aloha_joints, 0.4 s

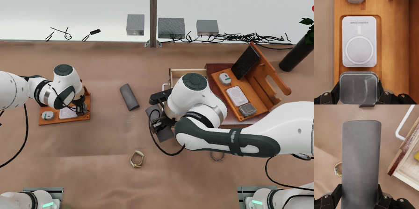R joints 23 2 33 -127 11 137 22, 294 -39 228, -5 21 -98, 44 -87 -20, 63. L joints -19 19 3 -134 7 150 -122, 482 392 39, -2 13 -99, 99 15 0, 63. Camera 14 7 1021, 45 -3 -89, -1 -100 2
[-0.337, 0.335, 0.045, -2.344, 0.130, 2.624, -2.134, 0.71, 0.408, 0.031, 0.576, -2.225, 0.195, 2.393, 0.381, 0.71]

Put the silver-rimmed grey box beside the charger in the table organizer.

[-0.337, 0.366, 0.046, -2.337, 0.131, 2.645, -2.135, 0.26, 0.383, 0.019, 0.549, -2.099, 0.248, 2.305, 0.514, 0.27]
